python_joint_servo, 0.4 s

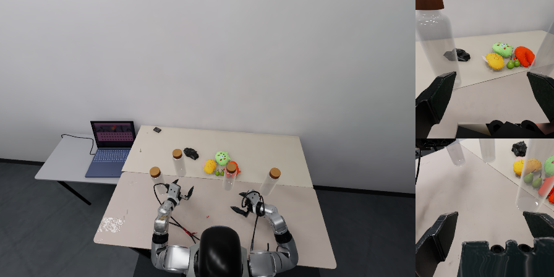R joints -13 -53 -7 -33 49 59 40, 269 -88 124, 40 79 -46, 85 -51 -14, 82. L joints -8 29 19 -35 -33 52 -20, 329 172 147, 90 -39 -18, -39 -92 4, 82. Camera -86 37 1017, 64 3 -77, 6 -100 0
right.servo_j([-0.236, -0.921, -0.128, -0.577, 0.853, 1.029, 0.692])
right.gripper.move(0.082)
left.servo_j([-0.142, 0.498, 0.327, -0.614, -0.573, 0.902, -0.354])
left.gripper.move(0.082)

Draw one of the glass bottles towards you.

left.servo_j([-0.294, 0.325, 0.247, -0.690, -0.482, 1.107, 0.068])
